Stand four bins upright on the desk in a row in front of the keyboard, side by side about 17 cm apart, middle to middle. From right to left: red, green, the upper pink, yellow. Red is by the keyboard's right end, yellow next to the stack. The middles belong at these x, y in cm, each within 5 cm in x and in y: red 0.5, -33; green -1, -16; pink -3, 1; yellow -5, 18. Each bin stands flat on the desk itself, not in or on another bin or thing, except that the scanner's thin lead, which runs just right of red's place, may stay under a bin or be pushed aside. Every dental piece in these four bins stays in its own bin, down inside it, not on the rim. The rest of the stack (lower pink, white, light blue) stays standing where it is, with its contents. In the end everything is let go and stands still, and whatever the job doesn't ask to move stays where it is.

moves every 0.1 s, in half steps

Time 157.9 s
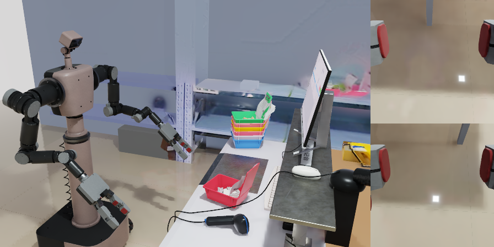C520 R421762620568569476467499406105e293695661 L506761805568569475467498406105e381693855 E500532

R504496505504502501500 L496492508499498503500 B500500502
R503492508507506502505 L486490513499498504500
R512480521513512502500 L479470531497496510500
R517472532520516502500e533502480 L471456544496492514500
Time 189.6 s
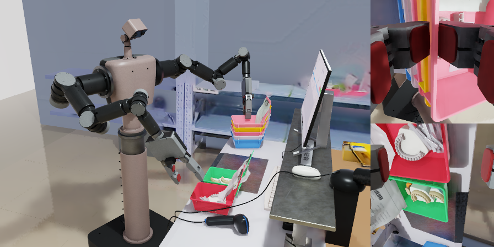C520 R505693594549585520419536546106e401624594 L601689781501589454497454411010e551627814 E516548

hold
L500500500500500500505
hold
hold
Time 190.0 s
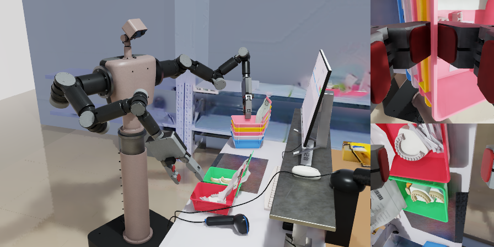C520 R505693594549585520419536546106e401624594 L601689781501589454497454411008e551626814 E516548

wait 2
L500492500496500500500
L500484500491500500500
L500466500488500499500
L500450500487500500500
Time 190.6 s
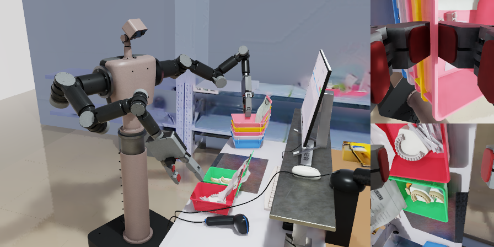C520 R505693594549585520419536546106e401624594 L601684781501586448497448414008e551624816 E516548

L503442501491500500500
L503440501496498500500
L503456501
L502472499
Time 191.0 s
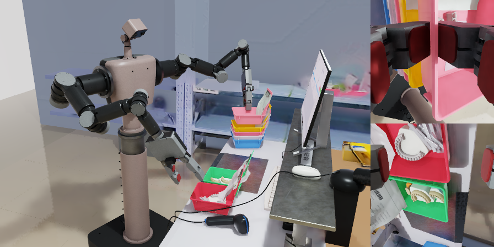C520 R505693594549585520419536546106e401624594 L601674781501584446498446416008e552617818 E516548

L502486499
L500494500
hold
hold
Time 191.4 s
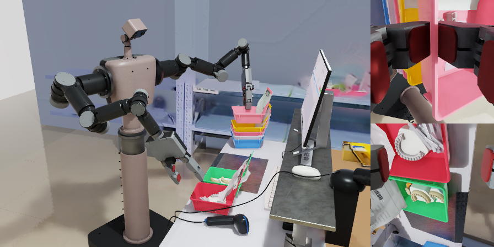C520 R505693594549585520419536546106e401624594 L601673781501584446498446416008e553616818 E516548

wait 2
L496500488
L494500479500502500500
L488498454497504499500
L481500436497504499500
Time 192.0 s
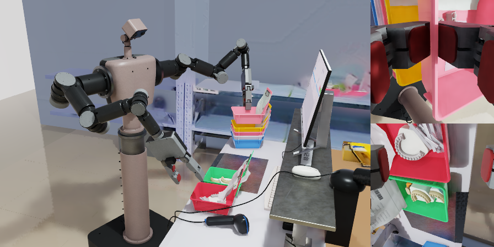C520 R505693595549585520419536546106e401624594 L599672775500583445497445417008e553620814 E516548

L474500417500506500500
L470500405500508500500
L469504399499508498500
L469506399499508498500
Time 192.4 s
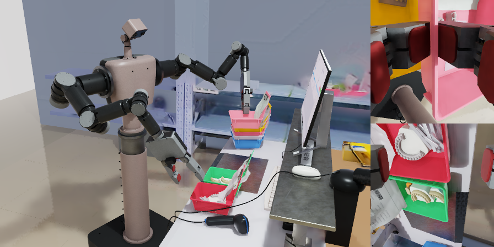C520 R505693595549585520419536546106e401624594 L593673755498583445493445417008e554628802 E516548

L468520400499510498500
L468532400498512501500
L469546402498514501500
L469554403500514500500
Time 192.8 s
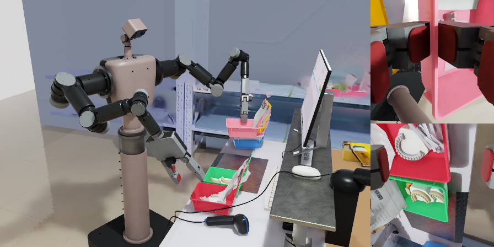C520 R505693595549585520419536546106e401624594 L587680734494583444486444418008e551636791 E516548

L468560404500514500500
L465562403500514500500
L466564405501514502500
L466564405501516502500
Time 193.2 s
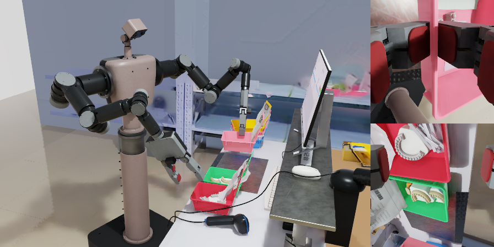C520 R505693595549585520419536546106e401624594 L581693714488583445478444420008e547643782 E516548

L467562407502516499500
L467562407502514499500
L471556416500512500500
L475548428501512502500
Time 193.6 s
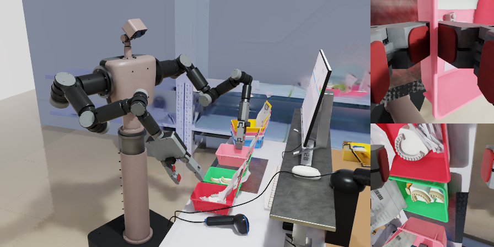C520 R505693595549585520419536546106e401624594 L575706695483583447470445422008e544645774 E516548

L480538447501508502500
L486528462
L490522476
L491520482
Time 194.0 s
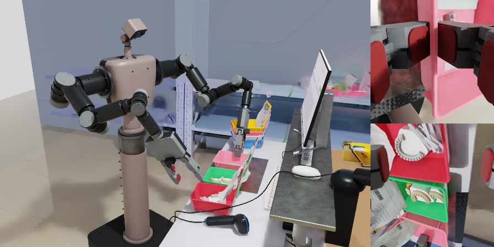C520 R505693594549585519419536546106e401624595 L572711687481583448468445423008e543645770 E516548

L493516486
L495514489
L496510493
L497506495
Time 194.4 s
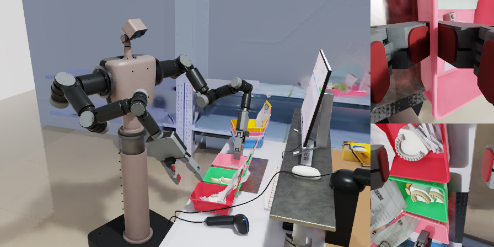C520 R505693594549585519419536546106e401624595 L571714685481583448468445423008e542646769 E516548

L499502498500500500531
L500500500500500500531
L500498500500500500510
hold
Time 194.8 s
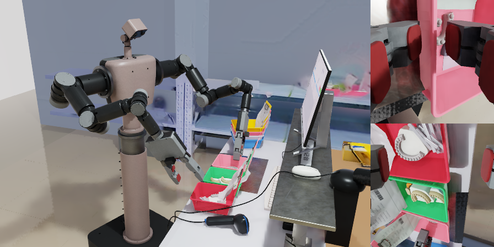C520 R505693594549585519419536546106e401624595 L571714685481583448468445423034e542646769 E516548

L500500500500500500505
hold
hold
L500498500500500500506
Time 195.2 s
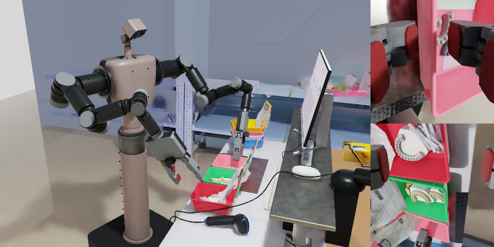C520 R505693594549585519419536546106e401624595 L571714685481583448468444423038e542646769 E516548

hold
hold
L500500500500500500508
hold
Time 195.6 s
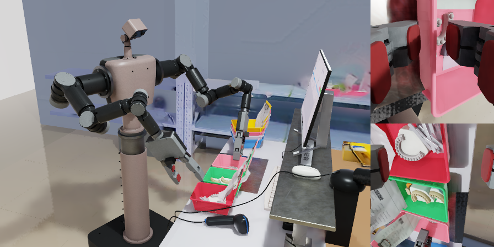C520 R505693594549585519419536546106e401624595 L571714685481583448468444423033e542646769 E516548

hold
L501500502500500500507
hold
hold
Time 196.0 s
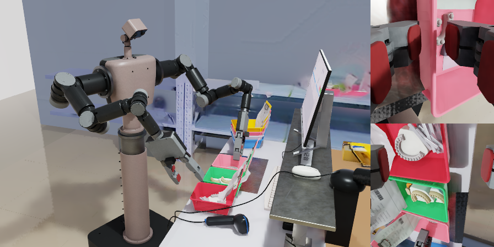C520 R505693594549585519419536546106e401624595 L571714685481583448468444423036e542646769 E516548

L500500500500500500506
hold
hold
hold
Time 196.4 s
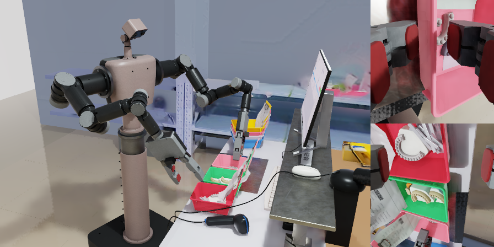C520 R505693594549585519419536546106e401624595 L571714685481583448468444423035e542646769 E516548

hold
L500500500500500500505
hold
hold
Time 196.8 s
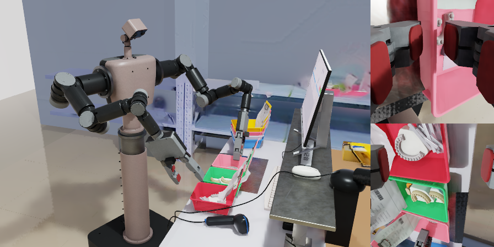C520 R505693594549585519419536546106e401624595 L571714685481583448468445423034e542646769 E516548

L501500502500500500507
hold
hold
L500500500500500500507
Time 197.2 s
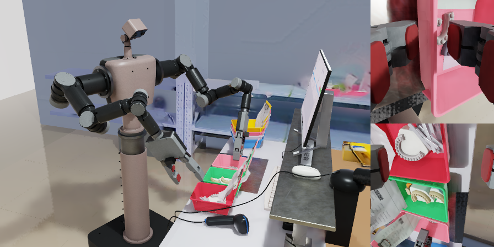C520 R505693594549585519419536546106e401624595 L571714685481583448468445423038e542646769 E516548

hold
hold
L500498500500500500508
hold
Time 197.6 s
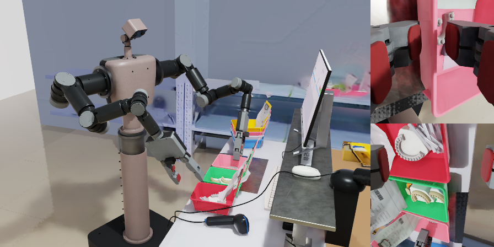C520 R505693594549585519419536546106e401624595 L571714685481583448468445423033e542646769 E516548

hold
hold
hold
L500500500500500500505
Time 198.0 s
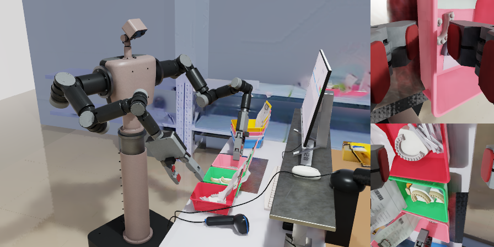C520 R505693594549585519419536546106e401624595 L571714685481583448468445423038e542646769 E516548

hold
hold
L500500500500500500508
hold
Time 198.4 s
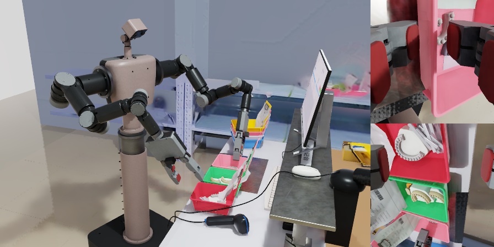C520 R505693594549585519419536546106e401624595 L571714685481583448468445423037e542646769 E516548

hold
L500500500500500500507
hold
hold
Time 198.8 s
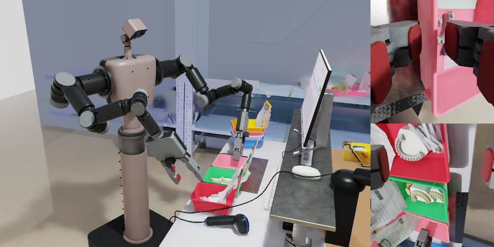C520 R505693594549585519419536546106e401624595 L571714685481583448468445423035e542646769 E516548

L500500500500500500507
hold
hold
L501500502500500500506
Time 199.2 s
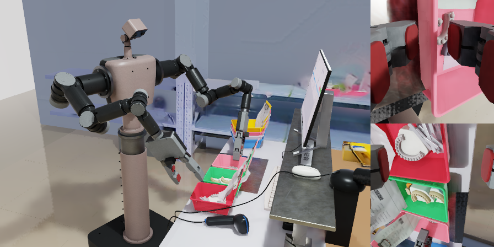C520 R505693594549585519419536546106e401624595 L571714685481583448468445423036e542646769 E516548

L500492504
L502486508
L507472519
L511462526
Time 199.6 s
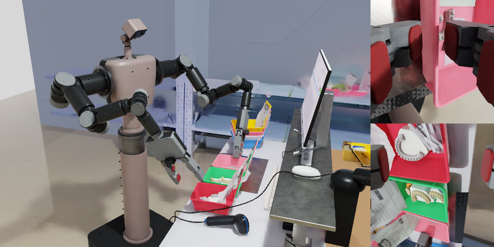C520 R505693594549585519419536546106e401624595 L571712687481583448468445423031e543645770 E516548

L519444542502496499500
L523432558504492498500
L529422575507488496500
L532418585510486497506
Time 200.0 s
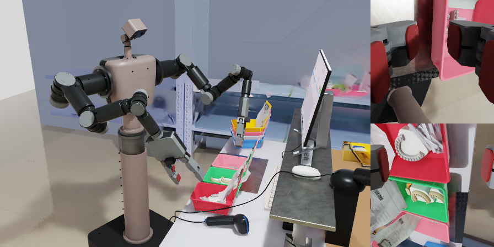C520 R504693594549585519419536546106e401624595 L575699699484585450472448419039e546642773 E516548

L534414590510484497500
L534412595510482497500
L538420597509484495540
L536432598507484496540
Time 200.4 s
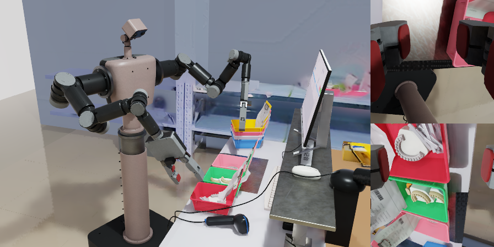C520 R504693594549585519419536546106e400624595 L583680722492590456482456412067e553631779 E516548

L537450604508486498540
L540462610506488499532
L540476614506488499516
L541484616505490497500
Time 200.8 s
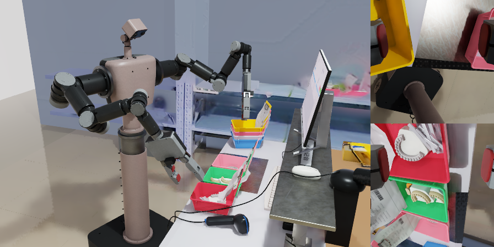C520 R504693594549585519419536546106e400624595 L591673745496592460489460409106e557624790 E516548

L540486619506490499500
L538486620506488499500
L535488604504490500500
L530490590504492500500
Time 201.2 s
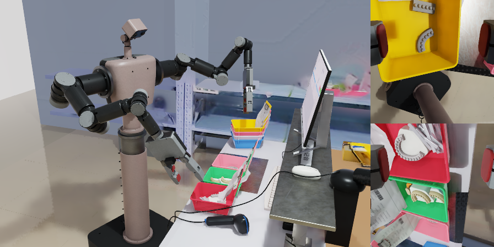C520 R504693594549585519419536546106e401624595 L598671766499593463494463407106e558617802 E516548

L521492563504494498500
L512494541
L505496518
L502498504
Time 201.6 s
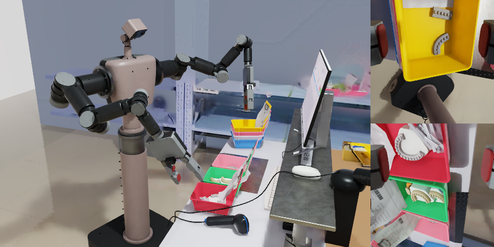C520 R505693595549585520419536546106e401624594 L601669776501594465497465406106e557614808 E516548

hold
hold
L500508504498500501460
L500516509498498501460
L499534521494498501488
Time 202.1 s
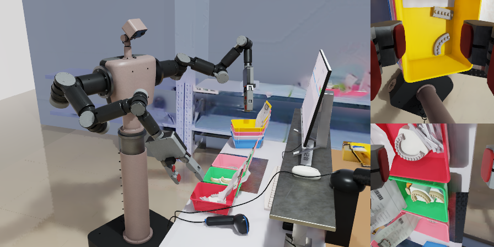C520 R505693594549585520419536546106e401624594 L601672777501593463497463407051e556616809 E516548

L500548527489500501477
L500560531489500501510
L500564531489500501500
L498558519492498502500
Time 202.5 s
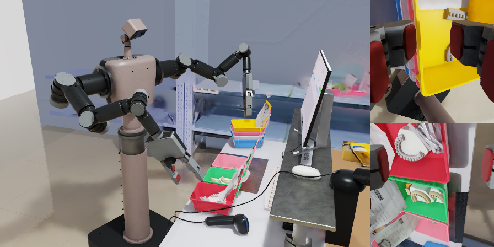C520 R504693594549585519419536546106e401624595 L601684782500590456496456410045e553623813 E516548

L497550508495498503500
L498542496
L497534490
L498528487
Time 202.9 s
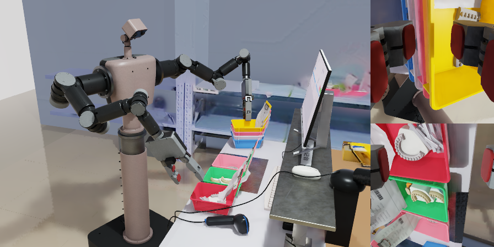C520 R505693594549585520419536546106e401624594 L601692782500589454497454411043e551628813 E516548

L498524487
L498516492
L500510496
L501504497500500500465
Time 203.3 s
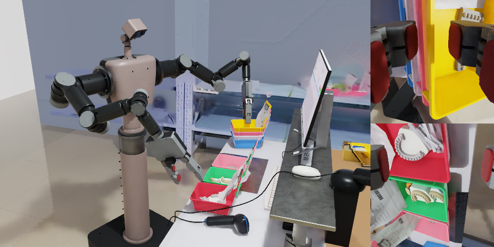C520 R505693594549585520419536546106e401624594 L601695780500589454497454411041e551630812 E516548

L499502498500500500468
hold
hold
hold
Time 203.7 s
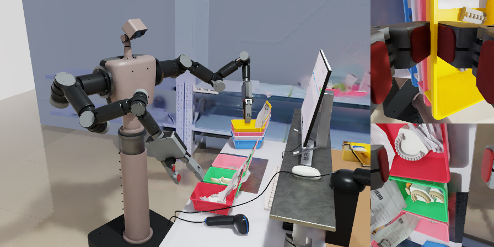C520 R505693594549585520419536546106e401624594 L601695780500589454497454411008e550630812 E516548

L500492500496500500500
L500484500491500500506
L501466502488500499500
L501452502487500500500
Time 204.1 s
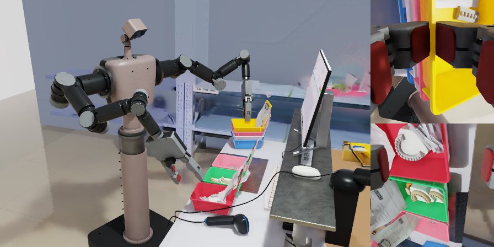C520 R505693594549585520419536546106e401624594 L601691780500586448497448414010e551627814 E516548

L503444501491500500500
L503440501495500498500
L502454499
L502470499
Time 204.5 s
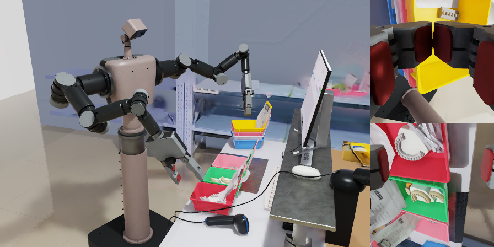C520 R505693594549585520419536546106e401624594 L601680780500584445497445416010e552621816 E516548

L500486500
hold
hold
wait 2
L501504502501500502520
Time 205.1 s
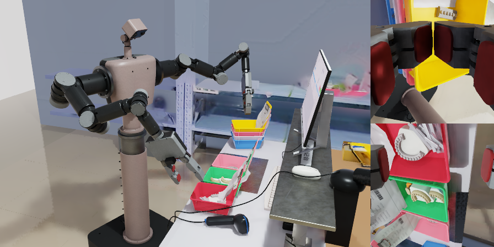C520 R505693594549585520419536546106e401624594 L601679780500584445497445416016e552620816 E516548

L502510504503500501520
L502518508509500500505
L502524508512500501500
L500530509512500501500
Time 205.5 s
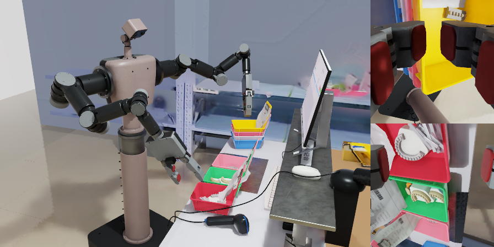C520 R505693595549585520419536546106e401624594 L601683782500587450497450413026e552622815 E516548

L500532509511500499506
L500532500509500500500
L499532494
L499530489502502499496
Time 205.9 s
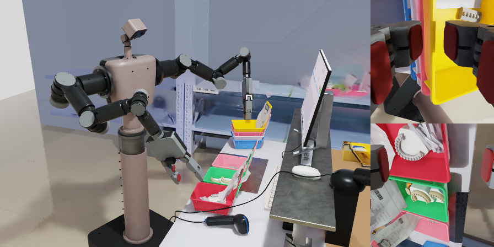C520 R505693594549585520419536546106e401624594 L601689782500589455497455411030e552626813 E516548

L498530487500502500488
L498524487
L498518492
L500510496
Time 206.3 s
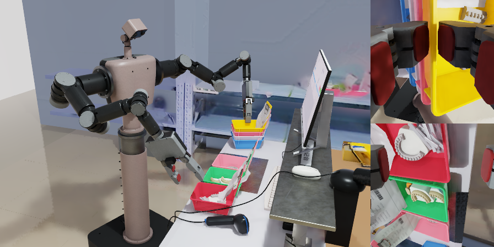C520 R505693595549585520419536546106e401624594 L601694779500589455497455411017e551629812 E516548

L501506497
L499502498500500500494
L500502500500500500493
L500500500
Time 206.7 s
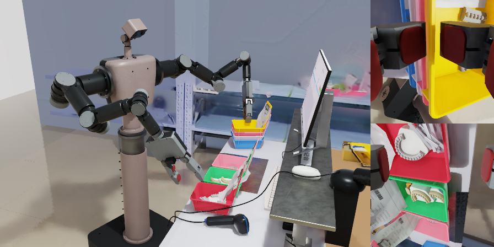C520 R505693595549585520419536546106e401624594 L602695779500589455497455411007e551630812 E516548

hold
L500500500502500499507
hold
hold
